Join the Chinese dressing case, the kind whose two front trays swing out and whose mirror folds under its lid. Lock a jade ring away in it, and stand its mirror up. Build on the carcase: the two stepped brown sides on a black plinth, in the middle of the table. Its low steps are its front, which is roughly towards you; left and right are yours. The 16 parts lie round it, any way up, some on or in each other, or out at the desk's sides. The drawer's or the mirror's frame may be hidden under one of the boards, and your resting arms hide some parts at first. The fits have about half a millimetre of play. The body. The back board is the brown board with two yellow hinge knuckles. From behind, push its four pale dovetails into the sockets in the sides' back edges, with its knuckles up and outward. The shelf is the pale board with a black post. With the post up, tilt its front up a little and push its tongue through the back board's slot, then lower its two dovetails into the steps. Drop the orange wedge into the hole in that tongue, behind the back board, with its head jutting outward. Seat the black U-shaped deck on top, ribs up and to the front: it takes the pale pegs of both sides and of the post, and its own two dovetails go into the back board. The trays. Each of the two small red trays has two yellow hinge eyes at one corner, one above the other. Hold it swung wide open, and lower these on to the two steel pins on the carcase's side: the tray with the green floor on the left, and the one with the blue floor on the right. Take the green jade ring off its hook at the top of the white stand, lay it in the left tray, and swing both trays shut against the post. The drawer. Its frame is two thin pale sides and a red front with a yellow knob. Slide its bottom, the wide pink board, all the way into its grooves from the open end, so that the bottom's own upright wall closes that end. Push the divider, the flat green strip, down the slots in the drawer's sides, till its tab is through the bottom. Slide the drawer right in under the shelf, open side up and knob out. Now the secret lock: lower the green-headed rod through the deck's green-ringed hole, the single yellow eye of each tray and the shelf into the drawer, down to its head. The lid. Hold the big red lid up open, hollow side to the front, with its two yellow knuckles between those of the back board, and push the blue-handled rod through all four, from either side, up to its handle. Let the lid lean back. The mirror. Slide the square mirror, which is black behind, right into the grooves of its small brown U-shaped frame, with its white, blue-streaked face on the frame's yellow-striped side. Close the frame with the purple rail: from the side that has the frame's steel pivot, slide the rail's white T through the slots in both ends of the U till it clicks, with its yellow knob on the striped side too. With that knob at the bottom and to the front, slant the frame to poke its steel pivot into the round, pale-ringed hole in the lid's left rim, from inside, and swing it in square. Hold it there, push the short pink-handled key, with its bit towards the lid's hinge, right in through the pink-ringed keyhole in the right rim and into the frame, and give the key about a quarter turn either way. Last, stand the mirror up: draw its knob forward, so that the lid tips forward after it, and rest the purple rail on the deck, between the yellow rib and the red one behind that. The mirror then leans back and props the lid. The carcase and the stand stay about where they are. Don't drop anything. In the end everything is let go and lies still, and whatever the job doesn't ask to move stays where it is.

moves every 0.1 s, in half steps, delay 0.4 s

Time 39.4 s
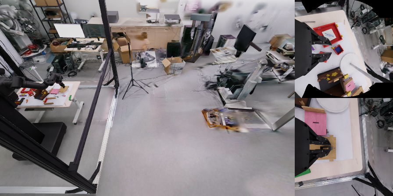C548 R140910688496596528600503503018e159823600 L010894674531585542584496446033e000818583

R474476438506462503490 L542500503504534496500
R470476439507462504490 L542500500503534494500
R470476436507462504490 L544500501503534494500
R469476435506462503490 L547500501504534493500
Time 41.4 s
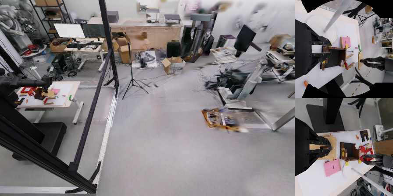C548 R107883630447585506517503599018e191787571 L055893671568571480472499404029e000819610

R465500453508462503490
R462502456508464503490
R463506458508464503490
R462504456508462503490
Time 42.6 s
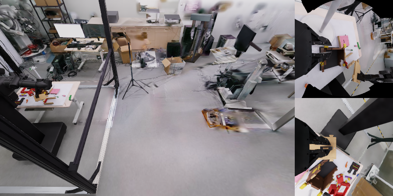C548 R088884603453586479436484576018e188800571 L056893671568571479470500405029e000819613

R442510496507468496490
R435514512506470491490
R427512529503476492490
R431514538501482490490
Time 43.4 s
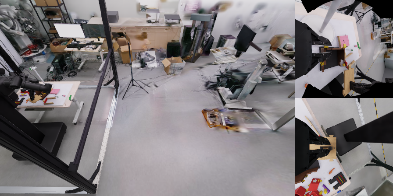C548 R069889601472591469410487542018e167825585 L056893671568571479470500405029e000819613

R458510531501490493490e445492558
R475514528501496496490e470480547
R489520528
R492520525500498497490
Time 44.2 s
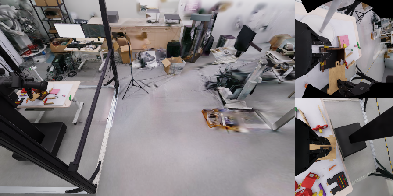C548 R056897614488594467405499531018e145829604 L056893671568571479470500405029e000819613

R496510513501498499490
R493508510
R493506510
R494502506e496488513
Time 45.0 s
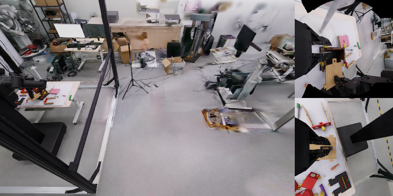C548 R054901619489594467404500530018e142827609 L056893671568571479470500405029e000819613

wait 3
L518518496
L533532493
L530524487
L523522489499498499500
L521524493
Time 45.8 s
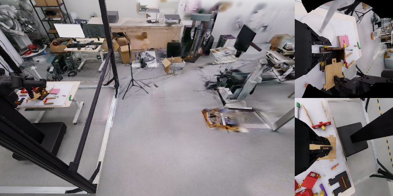C548 R054900619489594467404499530018e142826610 L057894672567571480471501404029e000820613

L521520490
L517516491
L514516494
L514516494
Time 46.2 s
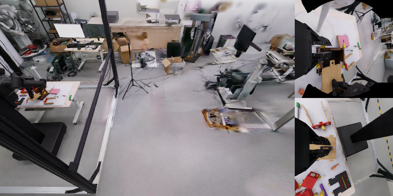C548 R054900619489594467404499530018e142826610 L063899670568571480471501404029e000822613

L508510494
L507508496
L510510496
L513512496
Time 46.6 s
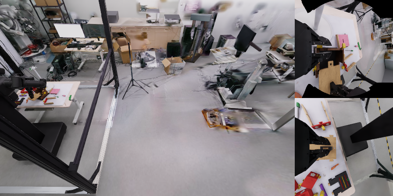C548 R054900619489594467404499530018e142826610 L065901669568571480471501404029e000823613

L511512494
L507508496500500500471
L504504496500500500471
L503502497500500500480
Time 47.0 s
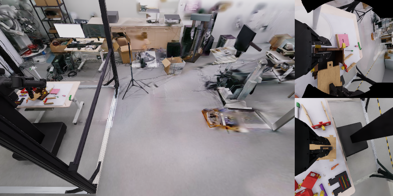C548 R054900619489594467404499530018e142826610 L067903669568571480471501404029e000824613

L501502499500500500491
L501502499500500500491
L503502497500500500491
hold
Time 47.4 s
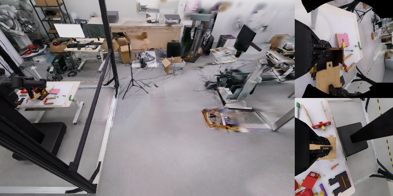C548 R054900619489594467404499530018e142826610 L067904669568571480471501404010e000824613

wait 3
R501502504
R503506511
R504506513
R503506511
R501506513
R501506513e496488513
R500504508e497490511
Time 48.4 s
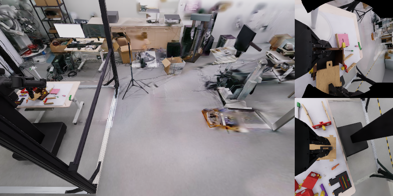C548 R054901620489594467405500530018e142825610 L067904669568571480471501404010e000824613

R503502503
hold
hold
hold
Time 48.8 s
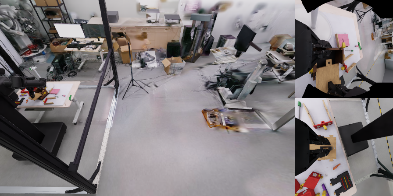C548 R054902622489594468405499530018e141824611 L067904669568571480471501404010e000824613

hold
R503502506
R504504510501498499490
R504506516
R503504514
R503502508
hold
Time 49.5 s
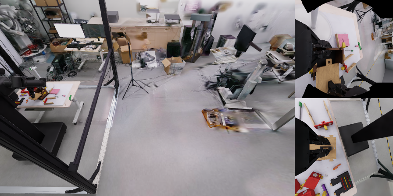C548 R055903623490594468404500529018e141824612 L067904669568571480471501404010e000824613

hold
hold
R501502513
R506504525
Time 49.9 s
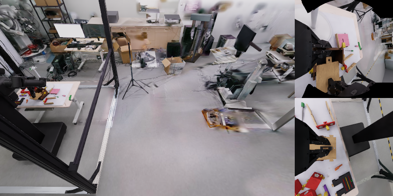C548 R056903625490594468404500529018e141823613 L067904669568571480471501404010e000824613

R510506530
R506502525
R504502521
R503500514
R501500513
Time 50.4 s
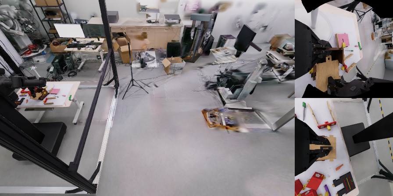C548 R057904628490594468404500528018e140823613 L067904669568571480471501404010e000824613

R503500514
R503500517
R503502517
R501500513
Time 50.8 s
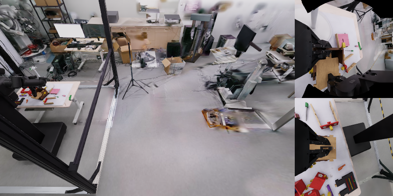C548 R058905630490594468404500528018e139822614 L067904669568571480471501404010e000824613

R500498508
R499498504
hold
hold
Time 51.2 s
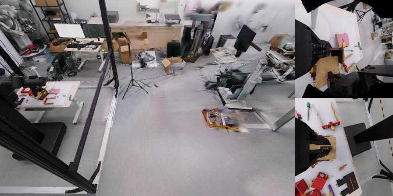C548 R058905633490594468404500529018e139822615 L067904669568571480471501404010e000824613

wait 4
R503500506
R503502511
R503500511
R501500510
R503500511
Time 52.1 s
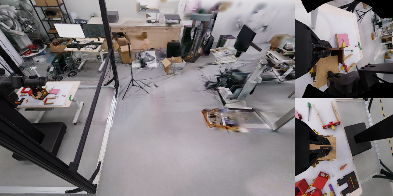C548 R058905634490594468404500529018e138821615 L067904669568571480471501404010e000824613

R503500508
R500500506
hold
hold
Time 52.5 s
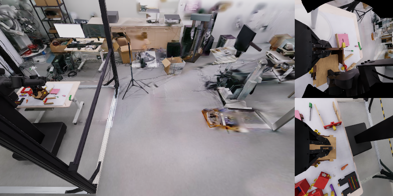C548 R059905636490594468404500529018e138821616 L067904669568571480471501404010e000824613

hold
hold
R501500507
R503502514
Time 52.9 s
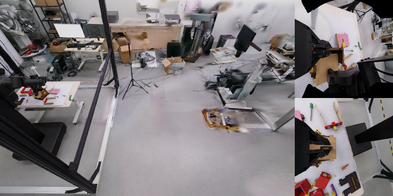C548 R059905636490594468404500529018e137821616 L067904669568571480471501404010e000824613

R503502517
R504502518
R504502518503502497490
R503500511
R503502511
R504502513
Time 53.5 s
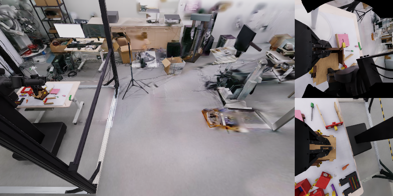C548 R060905639490594467404500529018e136820617 L067904669568571480471501404010e000824613

R504500513
R503500508
R501500504
hold
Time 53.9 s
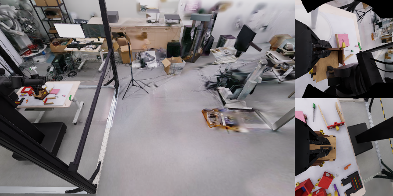C548 R060906641491594468404501529018e135820617 L067904669568571480471501404010e000824613

hold
R501504501503500500490
R500508500507500499490
R500510497508500497490
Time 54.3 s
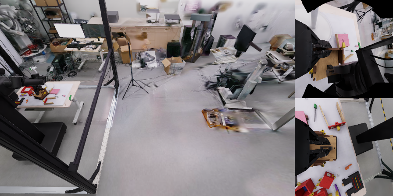C548 R061906642491594468404501529018e135820618 L067904669568571480471501404010e000824613

R500510497508500497490
R500512497507500499490
R499512496507500499490
R500510497
R500506497
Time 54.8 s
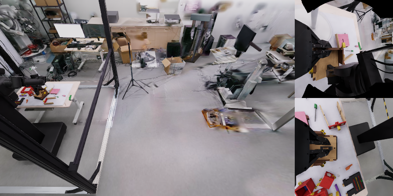C548 R060907641492596473404501529018e136820617 L067904669568571480471501404010e000824613

hold
hold
hold
hold
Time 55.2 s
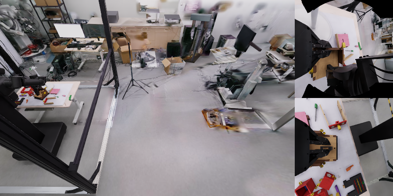C548 R060908641493597475404500529018e137821616 L067904669568571480471501404010e000824613

R500502500500500500516 L500500497499500499517
R500502500500500500516 L500500497499500499517
R501502499500500500514 L500500500500500500515
R503502497500500500506 L499496504500500500507
R503502497 L497496506
R504504499 L497496506
R504504499 L499496507
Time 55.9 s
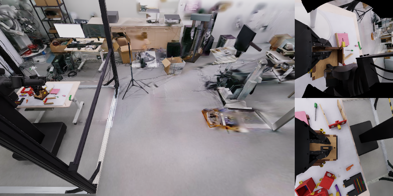C548 R060908641492597476404500529030e137821616 L068904668568570480471500404024e000825613

R503504497 L499496507
R503502497 L497496506
R504502499 L497496506
R504504499 L497496506
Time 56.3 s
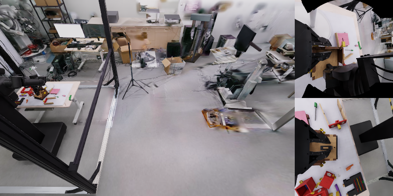C548 R060908641492597476404499529032e137821616 L068905667568570479471500404026e000825613

R503502497 L496494507
R503502497 L496494507
R503502497 L496496507
R503502497 L497496506
R506478503 L472470514
R507454510 L446444523
R504440518 L432432526503500503500
R504438521 L438434517506504503500
R501462513 L449448486513516507500
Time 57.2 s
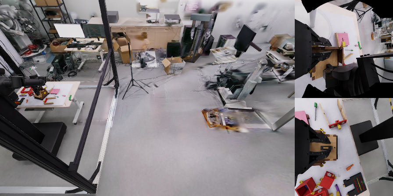C548 R060907641493597475404500529032e138820617 L067903667568570478470499405026e000824612

R501486507 L453460465516524513500
L472474472511516508500
L473480470511516508500
L460484458516524513500
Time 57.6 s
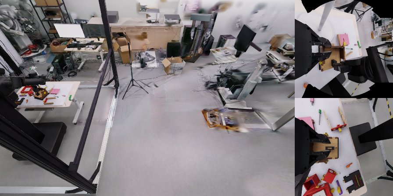C548 R061896644492597476404499529032e140817618 L055892668565573478466502406026e000819611

Re500486508 L457492452518528516500
Re501486510 L457504452518528516500
R503500503 L462520451517528514500
L462532453517528514500e480502477
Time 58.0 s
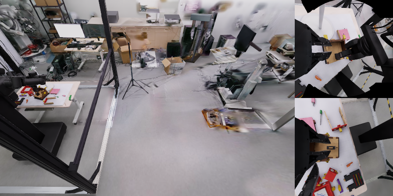C548 R061896644492597476404500529032e140816618 L049889659555580475451507413026e000815608

L477520475509516508500e490506484
L479522470507516507500
L469532466514522511500
L476526470510516510500
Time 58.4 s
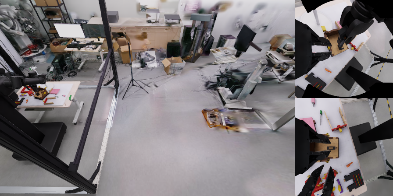C548 R061896644492597476404500529032e140815619 L041893649541588477433511427026e000813604

L476526470509516508500
L469534466514522511500
L474528472510516510500
Re499490507 L477526469509516508500
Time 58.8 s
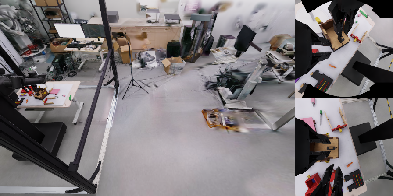C548 R061896644492597476404500529032e140815619 L037899641532592477424511436026e000813601

Re500488508 L469534466514522511500
R504500501 L474526469509516508500
L477526469509516508500
L469534466516522513500
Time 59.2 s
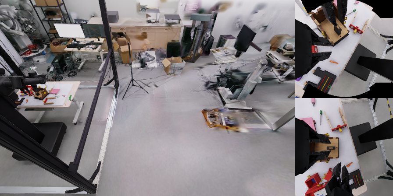C548 R061896644492597476404499529032e140815619 L033905636523596482415511448026e000813599

L477526469509516508500
L480524472507514507500
L474526477513516510500
L474528466510516510500
